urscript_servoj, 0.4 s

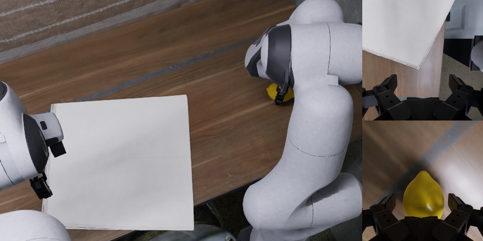R joints -18 19 -13 -140 11 158 49, 403 -515 30, 0 0 -100, -71 71 0, 85. L joints 0 -39 -1 -154 -1 111 45, 319 241 287, -6 0 -100, -100 1 6, 85. Camera -180 127 1252, 45 -22 -87, -44 -90 0
servoj([-0.3172, 0.3275, -0.2336, -2.4432, 0.1890, 2.7538, 0.8528]) # right
rq_move(0) # right
servoj([-0.0025, -0.6885, -0.0181, -2.6916, -0.0156, 1.9440, 0.7849]) # left
rq_move(0) # left

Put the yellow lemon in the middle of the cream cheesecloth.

servoj([-0.3174, 0.3266, -0.2335, -2.4441, 0.1890, 2.7542, 0.8520]) # right
rq_move(176) # right
